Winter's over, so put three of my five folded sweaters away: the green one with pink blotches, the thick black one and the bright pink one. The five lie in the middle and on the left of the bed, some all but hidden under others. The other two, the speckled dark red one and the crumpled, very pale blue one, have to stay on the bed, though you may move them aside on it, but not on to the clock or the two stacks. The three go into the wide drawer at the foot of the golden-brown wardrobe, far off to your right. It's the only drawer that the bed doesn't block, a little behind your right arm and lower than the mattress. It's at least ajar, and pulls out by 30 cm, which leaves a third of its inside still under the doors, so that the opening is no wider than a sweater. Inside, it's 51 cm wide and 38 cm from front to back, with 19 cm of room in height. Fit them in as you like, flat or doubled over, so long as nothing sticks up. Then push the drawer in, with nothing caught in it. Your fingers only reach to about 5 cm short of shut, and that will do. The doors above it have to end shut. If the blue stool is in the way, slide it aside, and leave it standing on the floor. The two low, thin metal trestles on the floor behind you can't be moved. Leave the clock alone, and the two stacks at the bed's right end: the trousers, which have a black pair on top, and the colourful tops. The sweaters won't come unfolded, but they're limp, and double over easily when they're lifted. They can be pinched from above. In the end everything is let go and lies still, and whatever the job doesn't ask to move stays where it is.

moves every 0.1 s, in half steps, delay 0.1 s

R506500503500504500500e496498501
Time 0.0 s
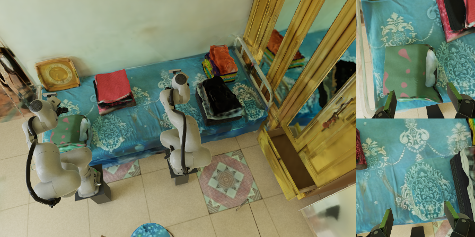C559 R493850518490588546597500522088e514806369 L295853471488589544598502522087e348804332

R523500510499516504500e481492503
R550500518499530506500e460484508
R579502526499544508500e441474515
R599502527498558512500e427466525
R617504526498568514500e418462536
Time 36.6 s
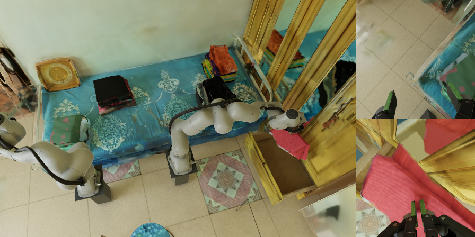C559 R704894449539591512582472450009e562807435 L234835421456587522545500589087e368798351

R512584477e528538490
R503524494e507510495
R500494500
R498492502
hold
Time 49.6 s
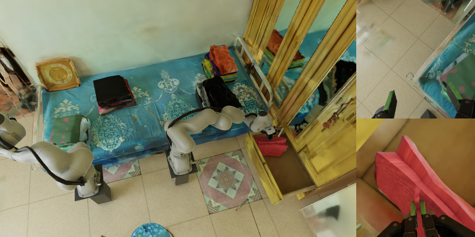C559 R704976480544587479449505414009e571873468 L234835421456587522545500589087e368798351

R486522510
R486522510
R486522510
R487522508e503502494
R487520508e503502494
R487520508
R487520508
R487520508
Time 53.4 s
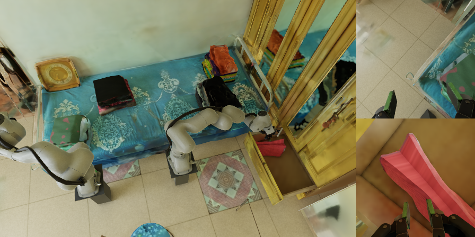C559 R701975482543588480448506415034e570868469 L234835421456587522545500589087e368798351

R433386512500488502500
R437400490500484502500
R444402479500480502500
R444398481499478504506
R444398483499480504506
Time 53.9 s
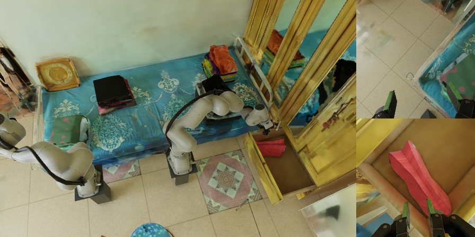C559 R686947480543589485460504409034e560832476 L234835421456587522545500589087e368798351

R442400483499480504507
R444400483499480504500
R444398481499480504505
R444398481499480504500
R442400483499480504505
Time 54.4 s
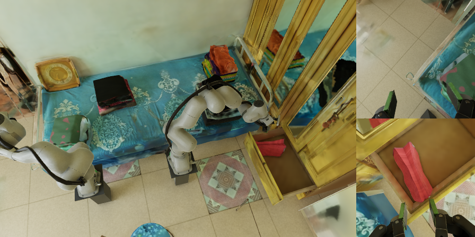C559 R673921475541591492477502403044e548805466 L234835421456587522545500589087e368798351

R442398481499480504500
R444398481499480504500
R444398481499480504500
R444400481499480504500
R444400481499482504500
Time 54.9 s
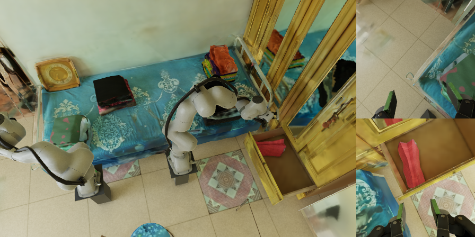C559 R659895470539592499495500400048e531787448 L234835421456587522545500589087e368798351

R444400481499482504507
R444400481499480504507
R444400481499480504507
R446400482499480504500
R446400484497480504500
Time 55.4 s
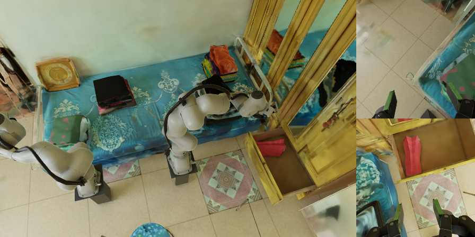C559 R644866464535594505515500401057e513779424 L234835421456587522545500589087e368798351

R446400482498482502500
R469442489500490502500
R490482497
R507510505
R505500507
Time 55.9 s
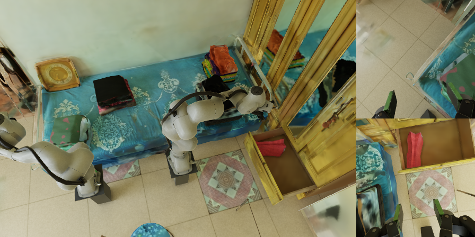C559 R637854461532594507523500403057e504780414 L234835421456587522545500589087e368798351

R502494502
R500496502
hold
hold
R500496516498496498500e501500504
R499488559496488497500e511498518
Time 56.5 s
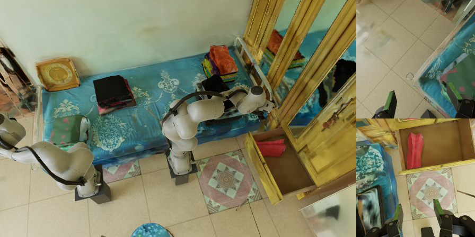C559 R637854462533594508523500403057e505779415 L234835421456587522545500589087e368798351

R496480621492474497500e526496538
R484474682486462498500e540494567
R458472736484452498500e541496589
R416472783484442496500e534502606
R363480815484432496500e520508620
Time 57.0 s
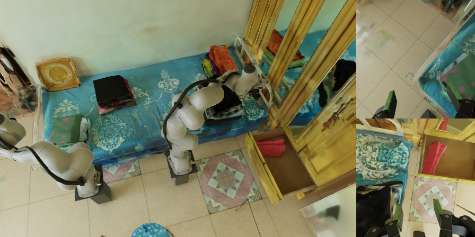C559 R629848507533594510555490417057e511779428 L234835421456587522545500589087e368798351

R409492686490460498500e511508576
R367498694490456498500e499514583
R278502745486428496500e481522600
R290508719490450498500e480520592
R262526696486446498500e464532606
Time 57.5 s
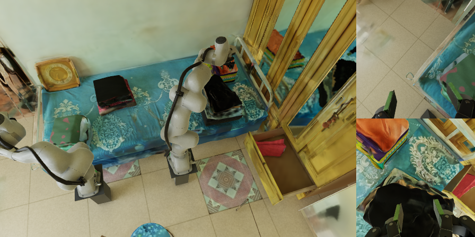C559 R585847570528594517589481458057e510782451 L234835421456587522545500589087e368798351

R171528694488418500500e438540604
R216526651491446503500e445532579
R216544600490450500500e436542577
R166544566487424504500e421548565
R170538553491446505500e421542553
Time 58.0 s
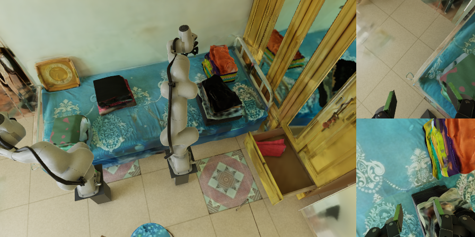C559 R511855607515597521596481518057e497791472 L234835421456587522545500589087e368798351

R197556508490454498500e413554549
R201552468486432510500e420554534
R207540457491452507500e418544522
R240552430492462499500e411552515
R273546411487446508500e432550510
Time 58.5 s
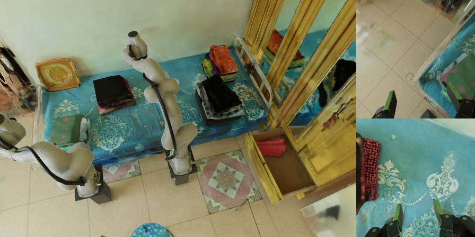C559 R423869602502599516573488567057e470805481 L234835421456587522545500589087e368798351

R289536413489462506500e433544504
R324542410494472499500e432544496
R367530417489466506500e456536497
R334534383489466506500e441540487
R396526425498482500500e455528487
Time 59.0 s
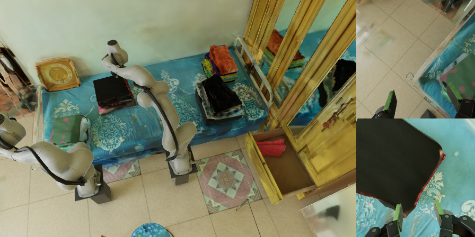C559 R373878575493600505546499589057e458813481 L234835421456587522545500589087e368798351

R485506494e493510503
R512498516
hold
R495504495
R502502502
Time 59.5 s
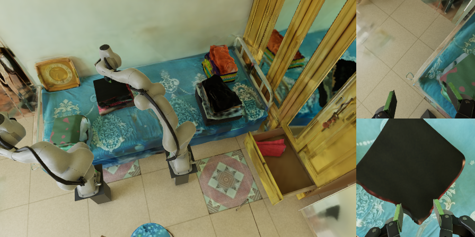C559 R365880570492600503541500591057e453816480 L234835421456587522545500589087e368798351

R503502505
hold
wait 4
R500530498
R501560496500504500500
R501578494500506500500
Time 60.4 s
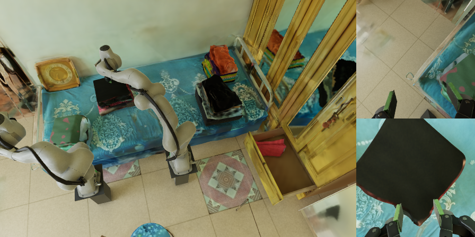C559 R366887570492600503543500590057e453816480 L234835421456587522545500589087e368798351

R503570494500506500500
R505564495500506500500
R505562497
R500540498
R500528498500502500500
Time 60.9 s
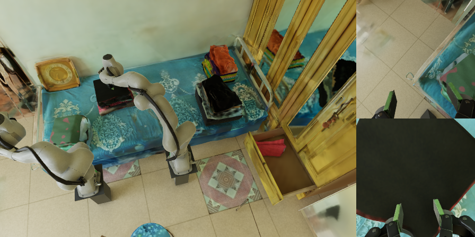C559 R366902569493600504546500589057e453816480 L234835421456587522545500589087e368798351

R500526498
R500534498
R500522502
R502512502
R502510500
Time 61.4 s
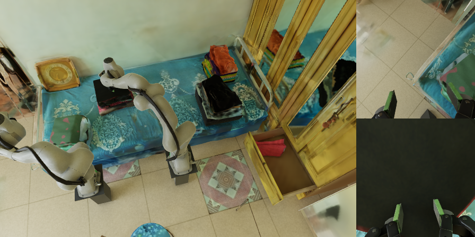C559 R366909568493600504547500588057e452818480 L234835421456587522545500589087e368798351

R500516500
R500510500
R500508500
R500510500
R500516500
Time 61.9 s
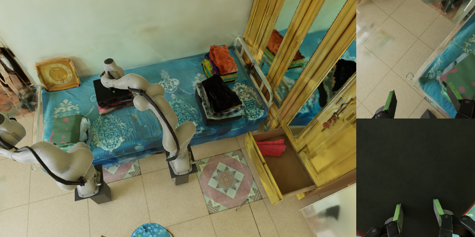C559 R366912568493600504547500588057e452819480 L234835421456587522545500589087e368798351

R500514500
R500510500
R500508500
R500508500
R500508500
R500508500
R500508500
R500508500
R500508500
R500508500
R500508500
R500508500
R500508500
R500508500
R500508500500502500460
R500508500500502500460
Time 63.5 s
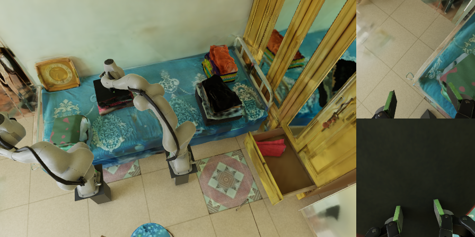C559 R366912568493600504547500588055e451819481 L234835421456587522545500589087e368798351

R498510498500500500460
R496512489498498502460
R499512496498500500467
R504512503500500500477
R507512505500500498486
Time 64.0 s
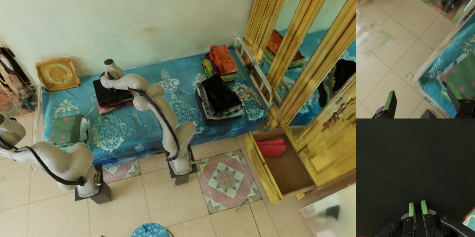C559 R365912567492600504547500588012e451819480 L234835421456587522545500589087e368798351

R507510507502500498490
R507510507500500498490
R507510507500500498490
R507510507
R507510507
R507510507
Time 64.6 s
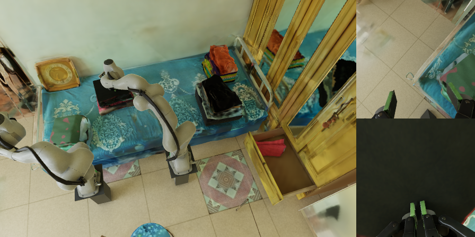C559 R365912567492600504547501588011e451818480 L234835421456587522545500589087e368798351

R507510507
R507510507
R507510507
R507510507
R507510507
R507510507
R507510507
R507510507
R507510507
R507510507
R507510507
R507510507
R507510507
R507510507
R507490507510500502490
R507468509519500505490
R507450507527500506490
R504440501525500508490
R502434502521502507490
R502426500519502507490
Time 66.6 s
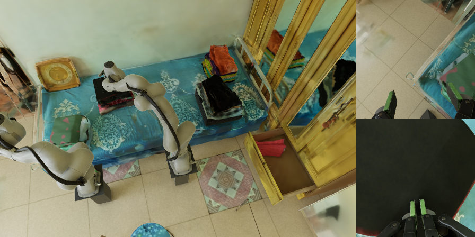C559 R366904569488597520547488587010e455808474 L234835421456587522545500589087e368798351

R502400500512500502491
R503386496
R504376499
R504378501
R509384495502502500491
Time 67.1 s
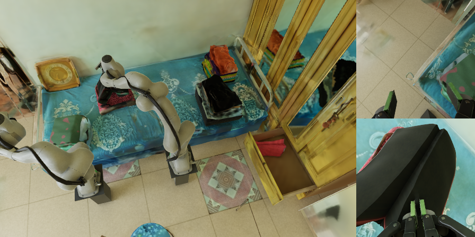C559 R366879569486595527548483586010e460800467 L234835421456587522545500589087e368798351

R513382492
R527382484502506498491
R534384479502508498491
R542392474502510498491
R549396471502512498491
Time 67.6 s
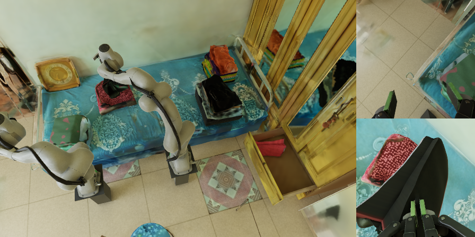C559 R372852565488595528552482584009e465793462 L234835421456587522545500589087e368798351

R558398466503514496491
R558400464505512497491
R560402465505512497491
R562402467504514499491
R560402465504514499491
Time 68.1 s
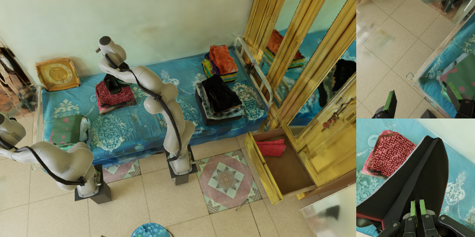C559 R386828557494595532561479576009e474786453 L234835421456587522545500589087e368798351

R558400464504512499491
R558402464503512496491
R558402466503514496491
R536438479502508498491
R511474492
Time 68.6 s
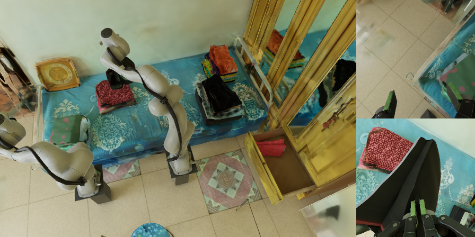C559 R400806549499594534569476569009e481782447 L234835421456587522545500589087e368798351

hold
R500492502
R504484499
R505486497
R503494496
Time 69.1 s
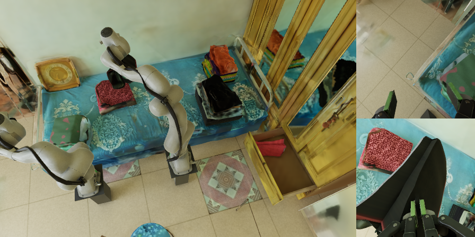C559 R400805549499594534569476568009e481782447 L234835421456587522545500589087e368798351

hold
hold
R502496502
hold
hold
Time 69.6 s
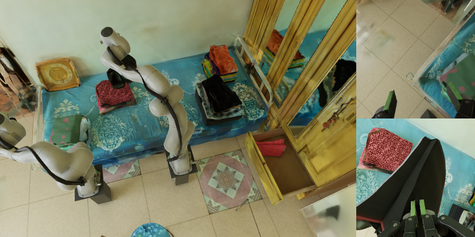C559 R401804549499594534569476568009e482782447 L234835421456587522545500589087e368798351

hold
hold
hold
hold
hold
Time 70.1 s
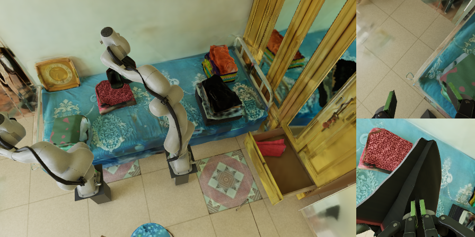C559 R401804549499594534569476568009e482782447 L234835421456587522545500589087e368798351

hold
hold
hold
hold
hold
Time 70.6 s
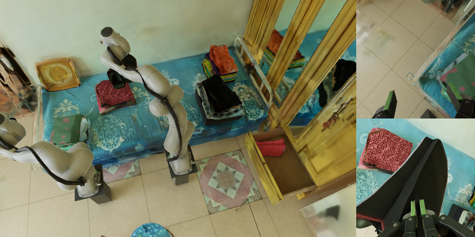C559 R401804549499594534569475568009e482782447 L234835421456587522545500589087e368798351

hold
hold
hold
hold
hold
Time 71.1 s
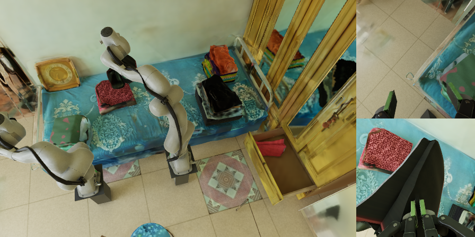C559 R401804549499594534569475568009e482782447 L234835421456587522545500589087e368798351

hold
hold
hold
hold
hold
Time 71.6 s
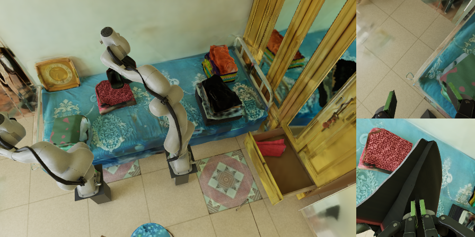C559 R401804549499594535569475568009e482782447 L234835421456587522545500589087e368798351

hold
hold
hold
hold
hold
